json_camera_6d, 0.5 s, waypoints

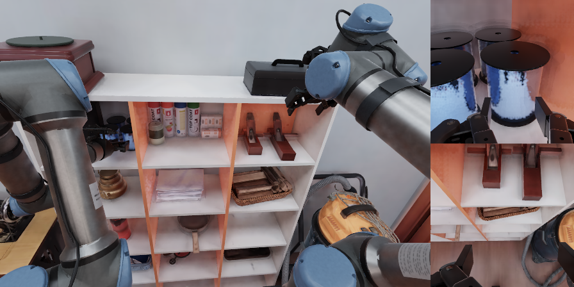R 274 -94 708, -9 48 87, 99 -3 12, 88. L -410 -7 993, 18 -21 96, 98 15 -15, 49. Camera 593, 6 -85 -52
{"right": {"position": [0.274, -0.094, 0.708], "rotation": [-0.082, -0.877, 0.473, 0.992, -0.028, 0.120], "gripper": 0.088}, "left": {"position": [-0.410, -0.007, 0.993], "rotation": [0.115, -0.965, -0.235, 0.977, 0.153, -0.148], "gripper": 0.049}}

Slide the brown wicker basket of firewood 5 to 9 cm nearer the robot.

{"right": {"position": [0.274, -0.094, 0.708], "rotation": [-0.082, -0.877, 0.473, 0.992, -0.028, 0.120], "gripper": 0.088}, "left": {"position": [-0.434, -0.016, 0.894], "rotation": [0.121, -0.965, -0.233, 0.977, 0.158, -0.146], "gripper": 0.087}}
